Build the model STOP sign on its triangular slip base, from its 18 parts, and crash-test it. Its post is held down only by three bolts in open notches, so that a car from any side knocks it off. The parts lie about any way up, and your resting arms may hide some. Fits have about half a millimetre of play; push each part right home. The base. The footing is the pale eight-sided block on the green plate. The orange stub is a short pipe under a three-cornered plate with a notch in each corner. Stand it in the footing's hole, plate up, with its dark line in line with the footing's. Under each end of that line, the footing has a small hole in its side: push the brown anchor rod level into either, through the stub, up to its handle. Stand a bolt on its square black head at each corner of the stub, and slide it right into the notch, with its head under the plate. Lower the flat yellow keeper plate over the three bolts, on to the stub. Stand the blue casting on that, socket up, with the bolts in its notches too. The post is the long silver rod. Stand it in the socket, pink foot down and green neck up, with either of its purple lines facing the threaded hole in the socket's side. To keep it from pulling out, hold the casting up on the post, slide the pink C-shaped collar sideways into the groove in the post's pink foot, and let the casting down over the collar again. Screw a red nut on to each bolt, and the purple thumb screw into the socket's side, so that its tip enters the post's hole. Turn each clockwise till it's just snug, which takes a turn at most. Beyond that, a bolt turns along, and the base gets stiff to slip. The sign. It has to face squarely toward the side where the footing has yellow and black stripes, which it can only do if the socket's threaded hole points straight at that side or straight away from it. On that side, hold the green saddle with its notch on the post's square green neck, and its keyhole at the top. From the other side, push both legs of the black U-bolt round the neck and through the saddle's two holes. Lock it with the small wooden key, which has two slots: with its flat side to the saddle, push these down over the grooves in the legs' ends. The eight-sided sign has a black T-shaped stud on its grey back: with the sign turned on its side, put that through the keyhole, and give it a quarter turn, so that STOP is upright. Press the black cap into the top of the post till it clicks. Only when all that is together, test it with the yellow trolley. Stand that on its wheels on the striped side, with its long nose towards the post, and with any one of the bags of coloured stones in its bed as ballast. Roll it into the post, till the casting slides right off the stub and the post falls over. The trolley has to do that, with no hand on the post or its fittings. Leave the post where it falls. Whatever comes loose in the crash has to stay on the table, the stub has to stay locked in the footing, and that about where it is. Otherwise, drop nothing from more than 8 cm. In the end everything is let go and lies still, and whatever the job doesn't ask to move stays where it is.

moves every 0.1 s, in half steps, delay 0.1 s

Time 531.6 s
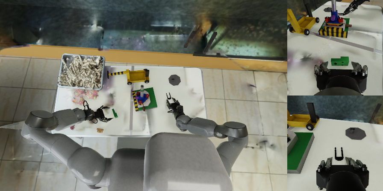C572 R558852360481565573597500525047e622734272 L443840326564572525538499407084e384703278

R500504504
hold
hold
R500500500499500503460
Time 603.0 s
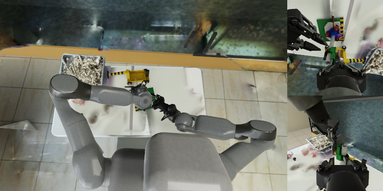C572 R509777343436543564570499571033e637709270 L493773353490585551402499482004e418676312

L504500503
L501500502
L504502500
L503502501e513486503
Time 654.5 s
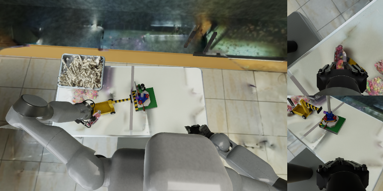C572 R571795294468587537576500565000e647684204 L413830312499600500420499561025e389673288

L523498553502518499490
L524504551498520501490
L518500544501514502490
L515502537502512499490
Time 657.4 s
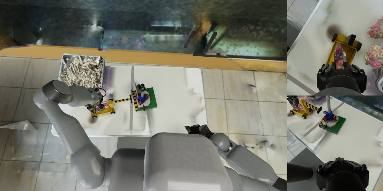C572 R571795294468587537576500565000e647684204 L423836335498600501441498581025e406679305

L500512504
L498508501
L499508503
L502510504
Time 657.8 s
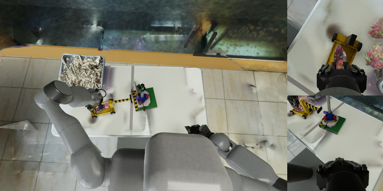C572 R571795294468587537576500565000e647684204 L423838335499600501441498581025e406681306

L501512502
L501512502
L501512502
L502514504
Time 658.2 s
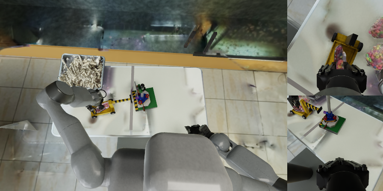C572 R571795294468587537576500565000e647684204 L423840335499600501441498581025e407682306

L501508502
L500500500
L500500500
hold
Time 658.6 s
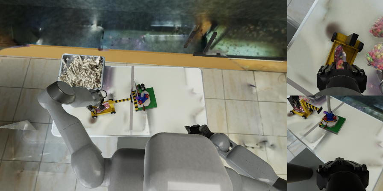C572 R571795294468587537576500565000e647684204 L424841335499600502441498581025e407683307

hold
L500500500500500500532
L500500500500500500532
L500500500500500500527
L500500500500500500510
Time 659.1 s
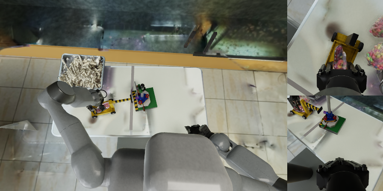C572 R571795294468587537576500565000e647684204 L424841335499600502441498581050e407683307

hold
hold
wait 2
L500468500
L500438500
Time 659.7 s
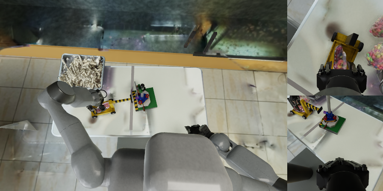C572 R571795294468587537576500565000e647684204 L424840335499600502441498581055e407682306

L496422500500502500500
L492424493499506498500
L460432484499522498493
L428438479498536501493
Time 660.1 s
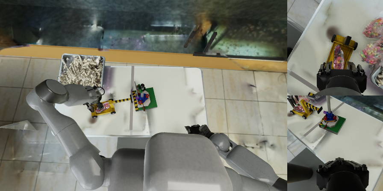C572 R571795294468587537576500565000e647684204 L422826336499600502446498584055e403670302

L407444472499542503487
L408444475500544500491
L438484480498526501493
L469520491498510501500e477522487
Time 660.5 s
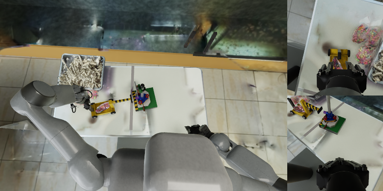C572 R571795294468587537576500565000e647684204 L406815332500600502472498596043e399660296

L493528495e477532490
L495518498
L501508502
hold
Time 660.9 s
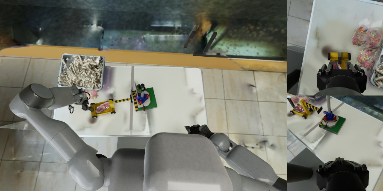C572 R571795294468587537576500565000e647684204 L403819331500600501475499597041e397663294

hold
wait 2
L499516498
L499530498
L499532498
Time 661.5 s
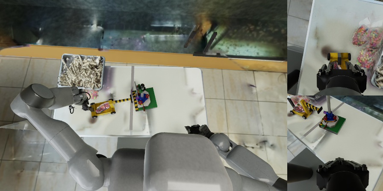C572 R571795294468587537576500565000e647684204 L403821331500600501475499597041e397665295

L501520502
L502516504
L501514502e495516498
L500514500e495514498
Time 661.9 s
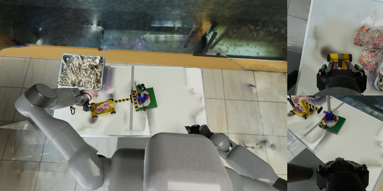C572 R571795294468587537576500565000e647684204 L403826331500600501476499597041e397669296

L500514500
L500514500
L501514502
L501510502
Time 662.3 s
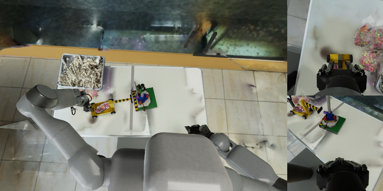C572 R571795294468587537576500565000e647684204 L403828330500600501475499597041e397671297

L503504501501500502460
L503500501501500502460
L504500500500500500471
L503500501500500500487
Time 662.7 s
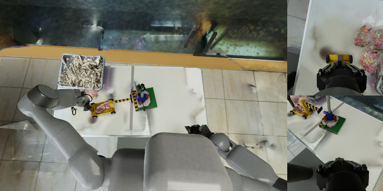C572 R571795294468587537576500565000e647684204 L403829331499600501475498597014e397672297

L503500501500502500487
L503500501500502500487
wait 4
L518500504
L536500508
L548500511
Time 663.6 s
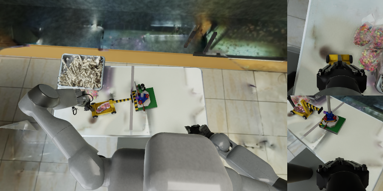C572 R571795294468587537576500565000e647684204 L405829331499600501476498597014e398672298

L546500510
L546500510
L548500511
L557500514
